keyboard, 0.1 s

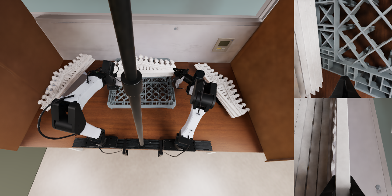R 202 671 625, -73 0 68, 1 -100 1, 13. L -206 687 518, 10 86 51, 4 50 -86, 0. Camera 863, 0 86 50, 100 0 0

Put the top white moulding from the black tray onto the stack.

R> f1 x13
